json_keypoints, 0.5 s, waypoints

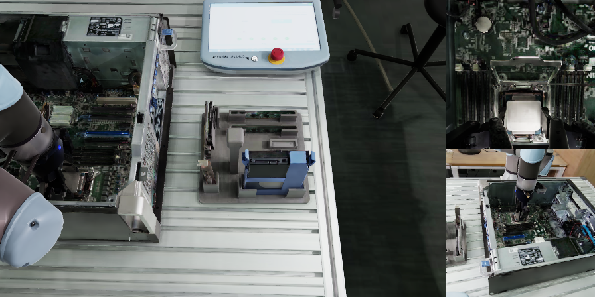R 337 -51 43, 0 1 -100, 100 0 0, 44. Camera 60 -361 734, 46 2 -89, 2 -100 -1
{"arm": {"points": [336.6, -51.9, 162.7, 304.8, -51.2, 42.6, 369.1, -51.2, 42.8]}}

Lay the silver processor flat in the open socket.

{"arm": {"points": [336.0, -51.7, 156.6, 324.2, -51.0, 36.6, 348.4, -51.0, 36.6]}}
